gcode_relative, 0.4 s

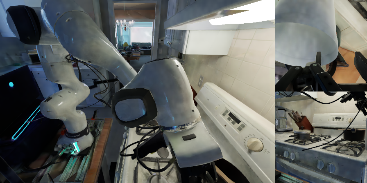R 503 -405 238, 31 -43 -85, 75 66 -6, 49. Camera 348 -495 582, 1 89 -46, 100 -1 0

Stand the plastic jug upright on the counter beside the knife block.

G91 G1 X12.0 Y-10.6 Z-23.5 A0.0 B0.0 C0.0 S48.0
